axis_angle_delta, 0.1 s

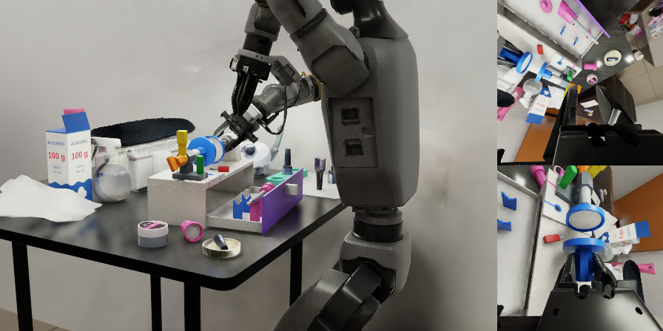R 320 -14 124, 43 70 -58, 72 12 68, 24. L 199 96 223, 22 18 -96, -71 70 -3, 25. Camera -322 1008 340, 47 -86 -21, -88 -48 1

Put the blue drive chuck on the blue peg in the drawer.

right position: 0.0 0.4 0.2; rotation: 0.42 -0.82 0.39 0.5; gripper: 0.0
left position: 0.0 0.0 0.0; rotation: 0.04 0.15 0.99 0.1; gripper: 2.6
